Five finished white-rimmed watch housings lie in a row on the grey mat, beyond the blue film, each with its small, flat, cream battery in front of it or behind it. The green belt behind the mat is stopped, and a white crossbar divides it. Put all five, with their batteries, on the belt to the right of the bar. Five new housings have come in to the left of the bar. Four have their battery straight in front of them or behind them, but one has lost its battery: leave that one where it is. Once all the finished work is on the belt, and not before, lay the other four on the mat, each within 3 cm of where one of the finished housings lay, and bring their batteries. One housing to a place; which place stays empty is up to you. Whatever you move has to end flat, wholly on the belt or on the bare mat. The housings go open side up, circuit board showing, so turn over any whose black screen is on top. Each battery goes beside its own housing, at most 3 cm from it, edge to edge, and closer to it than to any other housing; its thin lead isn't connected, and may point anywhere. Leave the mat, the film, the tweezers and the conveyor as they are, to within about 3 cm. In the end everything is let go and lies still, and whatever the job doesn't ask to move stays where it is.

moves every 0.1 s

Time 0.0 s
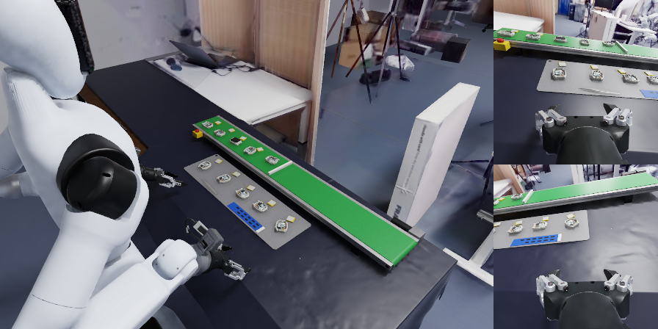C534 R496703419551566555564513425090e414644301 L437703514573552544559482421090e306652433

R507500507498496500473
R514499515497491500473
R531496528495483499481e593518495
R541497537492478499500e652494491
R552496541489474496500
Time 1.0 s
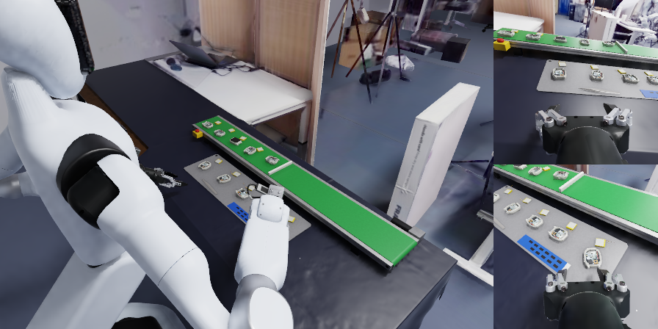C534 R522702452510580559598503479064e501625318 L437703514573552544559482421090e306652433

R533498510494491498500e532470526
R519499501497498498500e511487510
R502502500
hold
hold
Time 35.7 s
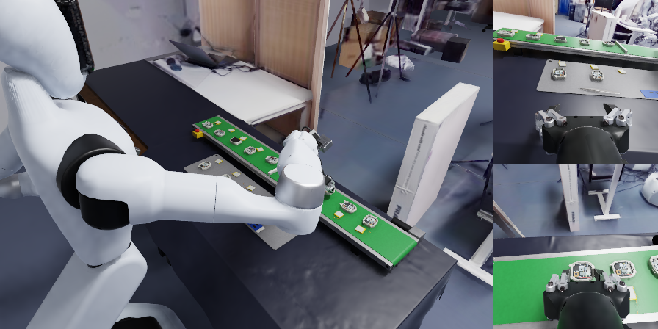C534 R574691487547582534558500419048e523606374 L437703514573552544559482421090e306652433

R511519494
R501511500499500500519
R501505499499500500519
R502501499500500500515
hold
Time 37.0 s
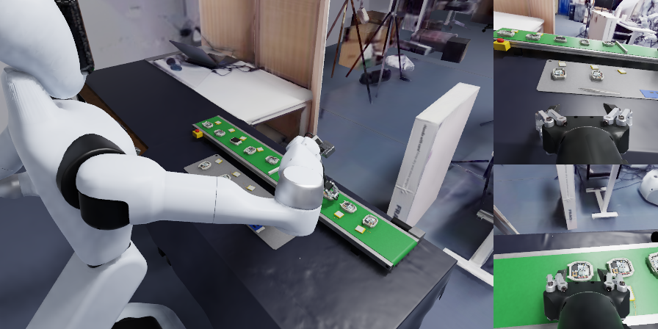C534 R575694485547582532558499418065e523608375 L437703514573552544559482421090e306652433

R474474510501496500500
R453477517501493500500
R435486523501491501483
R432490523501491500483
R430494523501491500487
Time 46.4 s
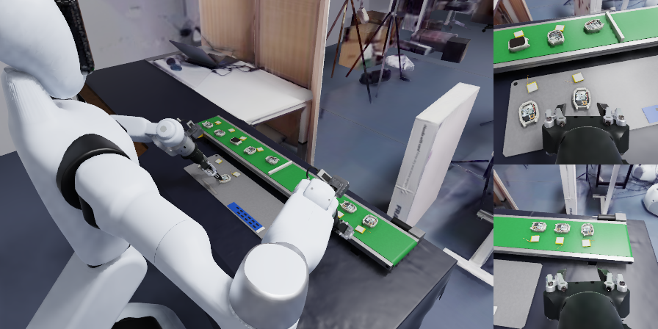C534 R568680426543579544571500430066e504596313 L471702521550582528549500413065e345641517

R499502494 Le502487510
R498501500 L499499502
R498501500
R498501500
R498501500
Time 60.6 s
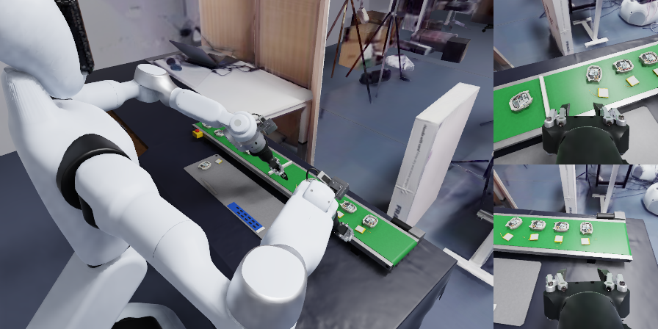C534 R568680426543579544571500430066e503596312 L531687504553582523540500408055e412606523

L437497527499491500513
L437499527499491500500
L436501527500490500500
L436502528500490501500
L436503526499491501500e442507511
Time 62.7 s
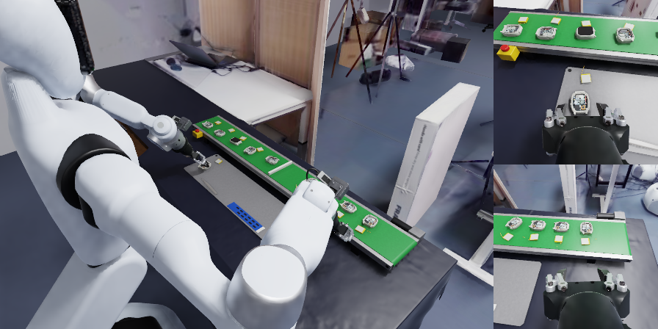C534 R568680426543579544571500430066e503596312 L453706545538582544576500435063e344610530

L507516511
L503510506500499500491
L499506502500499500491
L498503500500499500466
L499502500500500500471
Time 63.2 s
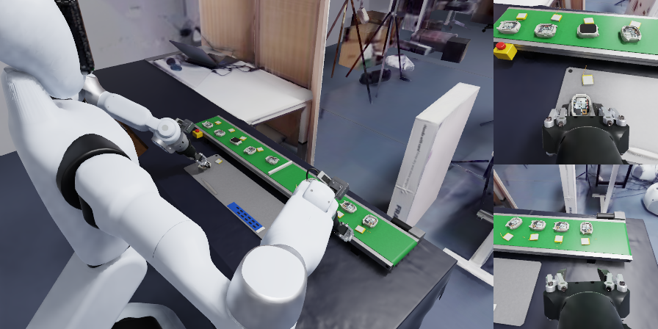C534 R568680426543579544571500430066e503596312 L455709547537582544577500436044e346611530

L499502500500500501481
L499501500500500501486
L499501500500500501486
L499501500500500500486
L499491500
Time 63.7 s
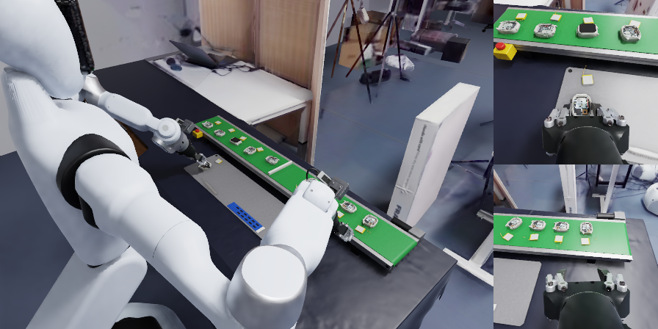C534 R568680426543579544571500430066e503596312 L455709547537582544577500436041e346611531

L499482500
L501474501
L503471501
L502482501
L502491502
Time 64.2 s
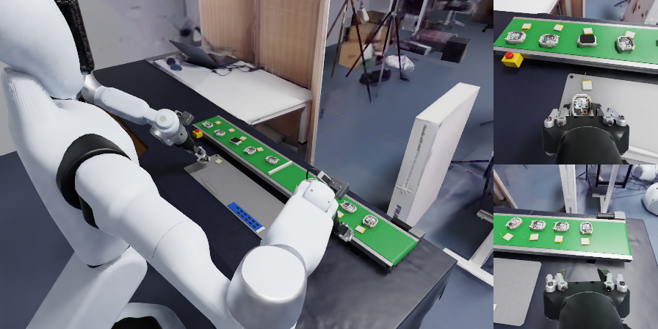C534 R568680426543579544571500430066e503596312 L454700547537582544577500436041e344608530

L501497501
L501497501
L501497501
L501497501
L501498501
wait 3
L502489499
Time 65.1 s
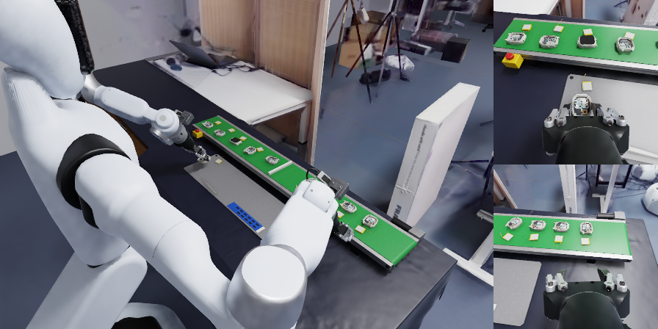C534 R568680426543579544571500430066e503596312 L454699547536582544577500436041e345608531

L504479499
L524468494500502499490
L540464488500504500490
L558470482500507499490
L563480482500507499490
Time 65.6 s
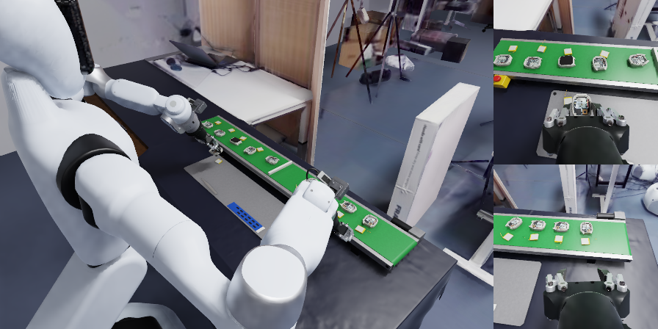C534 R568680426543579544571500430066e503596312 L471686542539582542573500431041e357608533

L564491481500507500490e555516502
L565495482500507499490e556517498
L564501481500507499490
L564502481500507500490
L565500481500507500490
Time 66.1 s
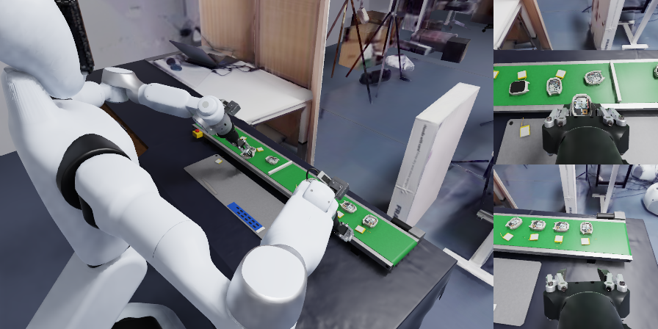C534 R568680426543579544571500430066e503596312 L504684531545582536563500422041e385613531

L564500483500506500490
L564502483500506500490
L564504483500506500490
L562510484501506500490
L560514484501506500490
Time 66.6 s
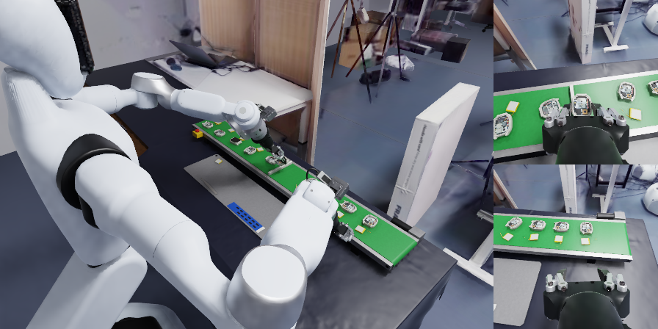C534 R568680426543579544571500430066e503596312 L537686521550582530552499415041e412614521

L544522489500504501490
L530526495500502501490e530498477
L513525501e516497488
L504519502
L500510502501500500519
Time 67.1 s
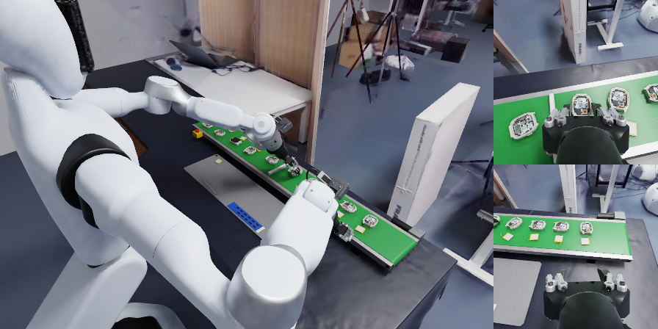C534 R568680426543579544571500430066e503596312 L548695519550582528549500413043e424614513

L500506500500500500519
L500504498500500500515e502494500
L500503498e502494500
hold
L501500497
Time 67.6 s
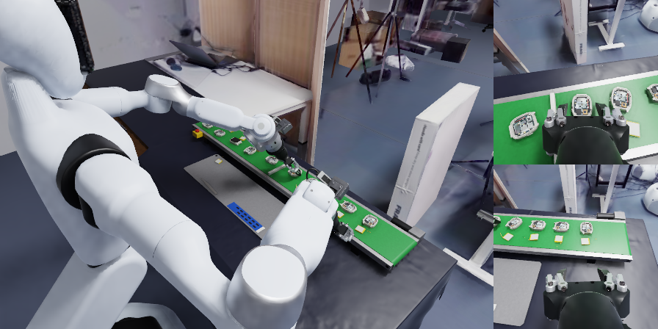C534 R568680426543579544571500430066e503596312 L548696519550582529550500413059e424613513

L500501497
hold
hold
hold
hold
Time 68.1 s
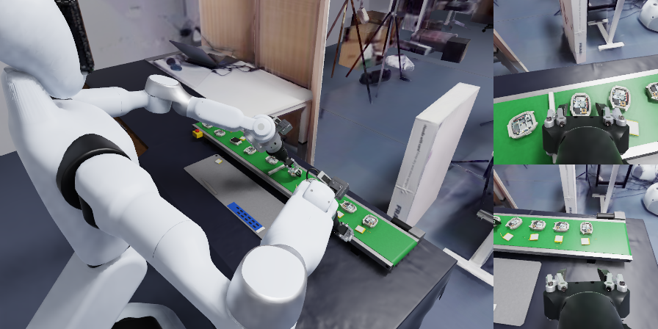C534 R568680426543579544571500430066e503596312 L548696519550582529549500413059e424612513

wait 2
L499489501
L498478501
L478472512500497500500
L458472521500494500500
L444482526500492500487
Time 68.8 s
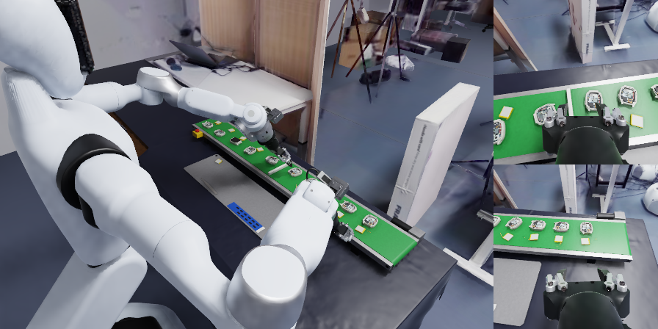C534 R568680426543579544571500430066e503596312 L536686524548582532555500416057e414608521

L441488522500492499487
L438495521500493500491
L437499521499493500500
L437501522499492500500
L436501524500492500500
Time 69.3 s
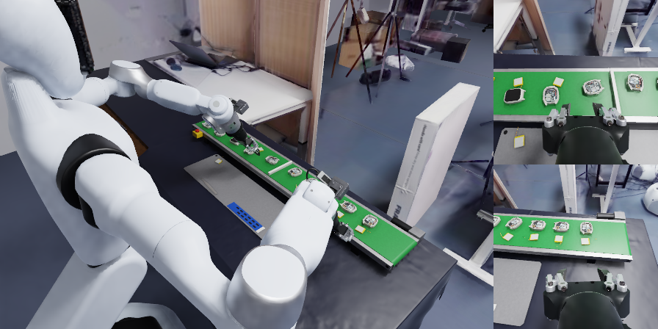C534 R568680426543579544571500430066e503596312 L505684537543582538567500426047e388607532

L437502523500492500500
L436504524500492501500
L437511523500492501500e444508501
L437517523500491500500e444510498
L446532518499492500500
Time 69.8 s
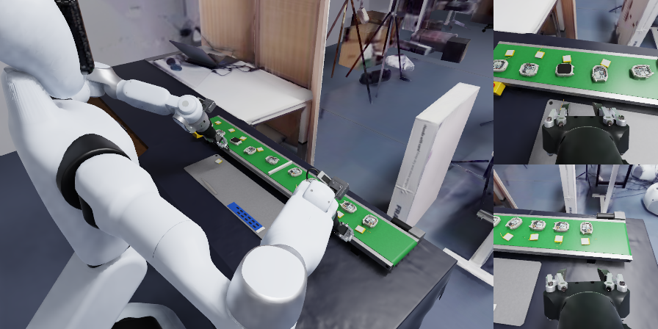C534 R568680426543579544571500430066e503596312 L474689549537581545577500437047e362608534

L456541516500494500500
L472540508500497501500
L485534504
L496517502
L497507501e499507498
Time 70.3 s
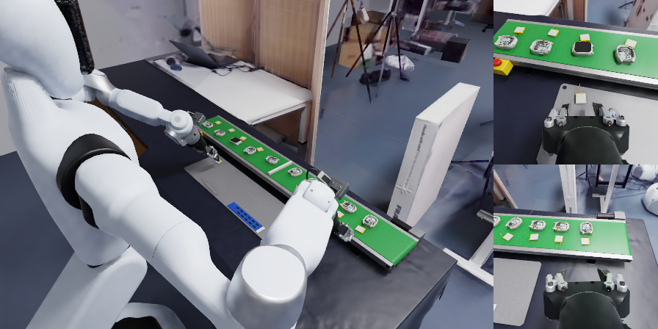C534 R568680426543579544571500430066e503596312 L464703552535582546580500440047e355612532

Le498505499
hold
L499501502
L499501502
hold
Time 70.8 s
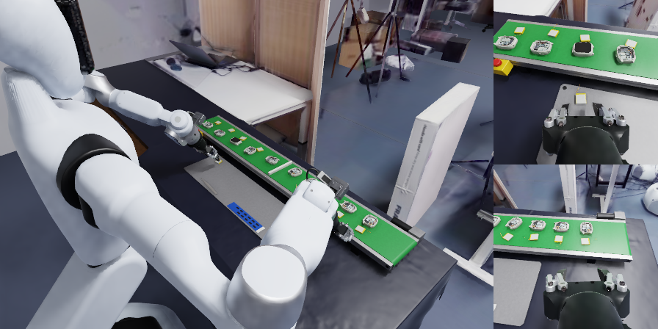C534 R568680426543579544571500430066e503596312 L464703552535582546580500440047e355613532

hold
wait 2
L504507506
L509514511
L509516512
L507516511
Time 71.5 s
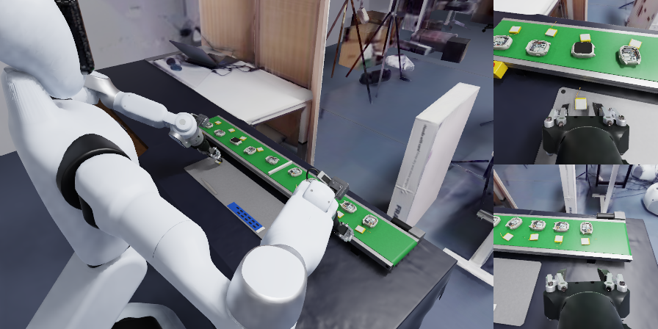C534 R568680426543579544571500430066e503596312 L468707556535581546580500440047e357615532

L503510507500500501490
L500506502500500501490
L500502500499501500466
L500501499499501500471
L499501500500500500482
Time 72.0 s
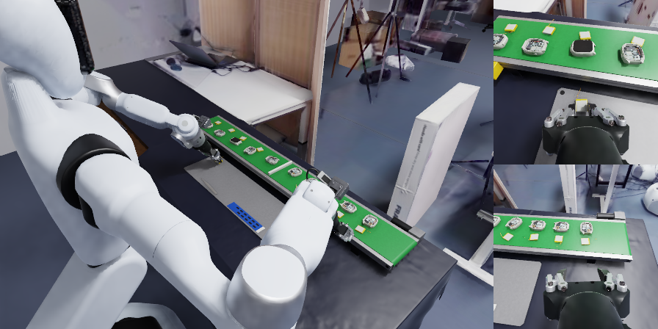C534 R568680426543579544571500430066e503596312 L468709557535582545579500439024e359615532

L499500501500499500487
L499500500500500500487
L500500500500500500487
L500491500
L500481500
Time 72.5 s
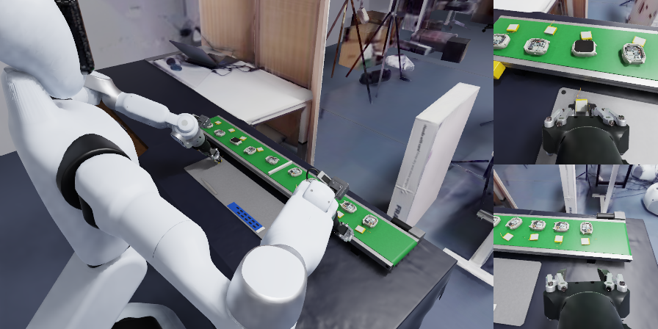C534 R568680426543579544571500430066e503596312 L468708557534582545579500439024e358615532

L501474501
L503473501
L502483500
L502493500e497503499
Le498505499
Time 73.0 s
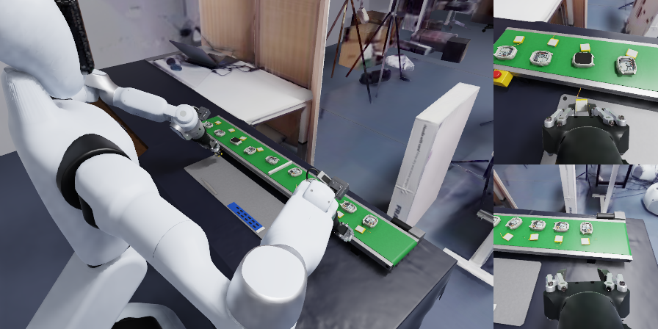C534 R568680426543579544571500430066e503596312 L468700557535582545579500439024e357613532

hold
hold
hold
L502489499
L505479497500501500490
L523470485500505499490
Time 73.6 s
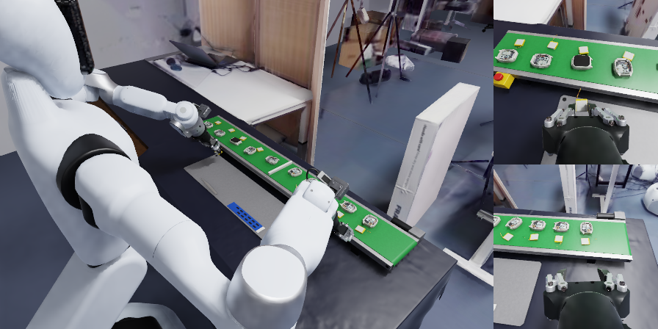C534 R568680426543579544571500430066e503596312 L469696556535582545579501438024e358612532

L537468475500508499490
L551476464500511499490
L555484462500512499490e540510499
L555493461500512499490e543513496
L554496462500511499490
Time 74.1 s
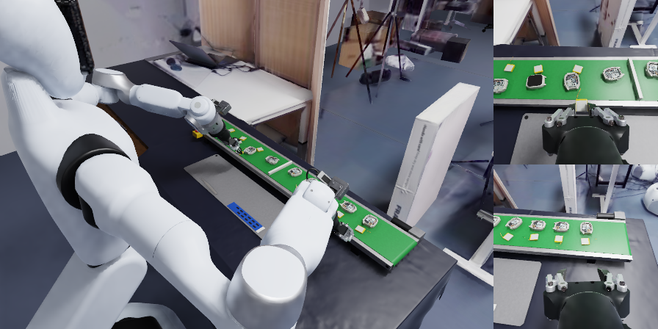C534 R568680426543579544571500430066e503596312 L494687538544582538565500424024e376614532

L553500461499512500490
L555499462500512500490
L554500464500511500490
L554502462500512500490
L553505464500511500490
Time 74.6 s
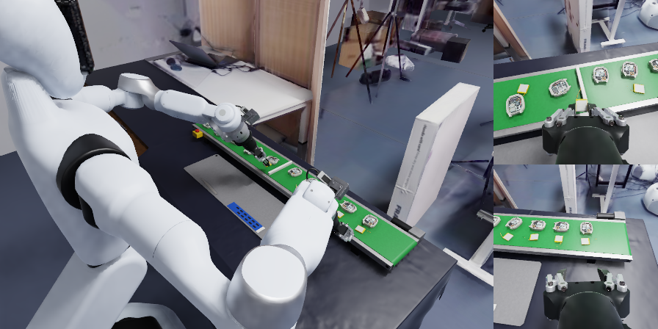C534 R568680426543579544571500430066e503596312 L522687518551582527547500412024e399616527

L552509464500511500490
L541515473500508500490e538493483
L529520482500506500490e529492486
L513518495
L504515500
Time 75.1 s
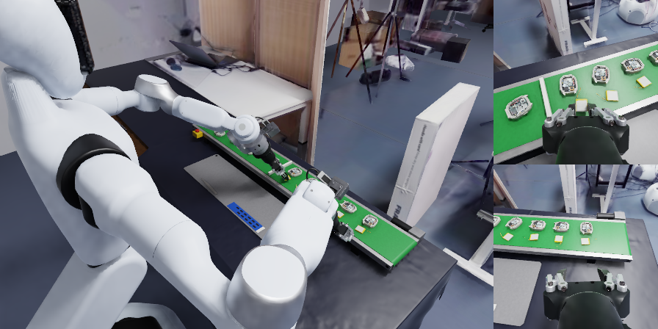C534 R568680426543579544571500430066e503596312 L538694508554582521536500407024e414615520

L500509501500499500519
L500506498500500500519e506489500
L501502498500500500515e506487500
hold
hold
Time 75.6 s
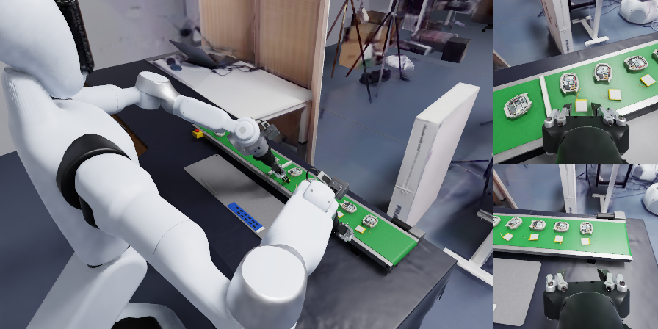C534 R568680426543579544571500430066e503596312 L538696508554582521536500407041e414612520

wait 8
L500489500
L499478501
L486469519500497499500
L473468536501493499500e471479521
L462480550502490499529e462483523
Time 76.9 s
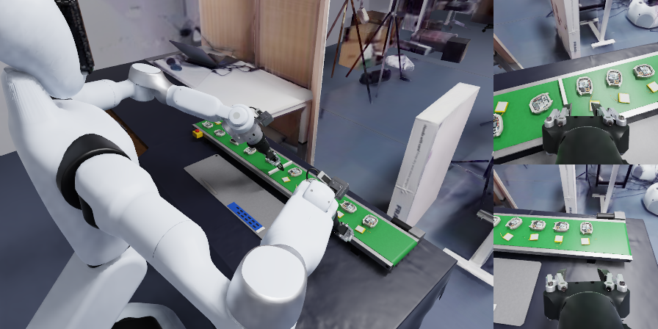C534 R568680426543579544571500430066e503596312 L530686517553581525543500410046e407607525

L459490550502490498529
L454503552501490499519
L455506552501490499500
L455508551501490499500
L455508551501490499500
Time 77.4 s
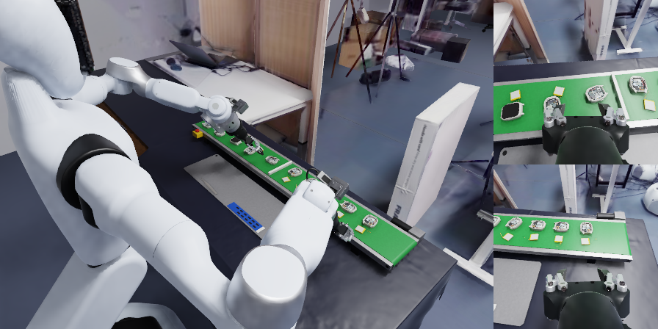C534 R568680426543579544571500430066e503596312 L509686544549579537559501419069e386605533

L455508552501490499500
L455509552501489498500e459509504
L456509551501489498500e461511502
L457508548500490499500
L469504537501493499500
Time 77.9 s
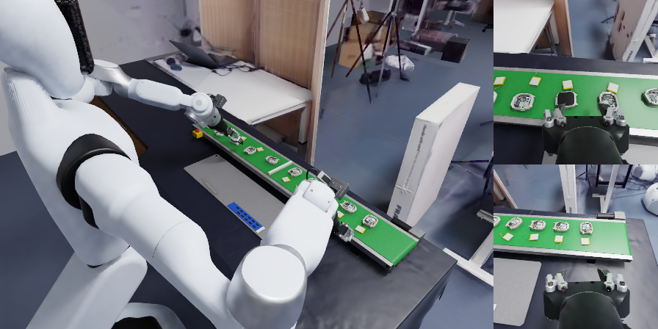C534 R568680426543579544571500430066e503596312 L487689569544577546572500431069e368607534

L477502528501495499500
L489503512
L495501506
hold
hold
L504508505
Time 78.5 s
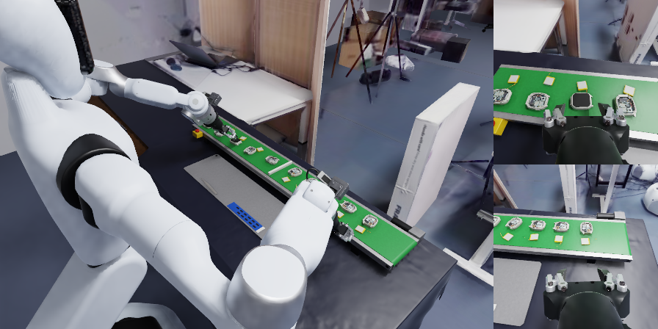C534 R568680426543579544571500430066e503596312 L483690574543577548574500433069e365607534

L509515510
L509517511
L507516511
L503510507500500501491
L500506503500500501491
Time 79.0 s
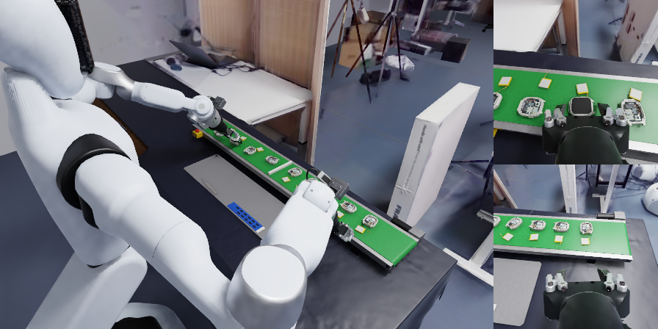C534 R568680426543579544571500430066e503596312 L487696578543577548574500433065e370609534

L499502501501500500466
L499501500500500500471
L499502499500500500481
L499502499500500501486
L499502499500500501486
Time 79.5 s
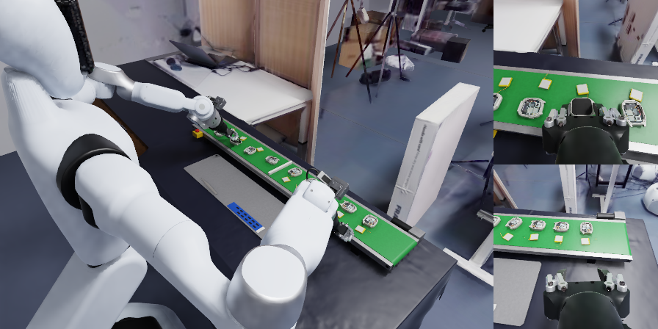C534 R568680426543579544571500430066e503596312 L487696578543576548574500433048e370609534

L499502499500500500486
L499495499
L499487500
L500481500
L502476503
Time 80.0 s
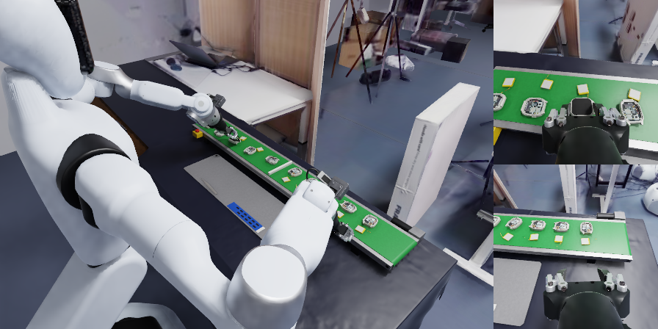C534 R568680426543579544571500430066e503596312 L486693578542577547574500433048e369608534

L503484502
L502491502
L501496501
L501496502
L501496502
L501496502
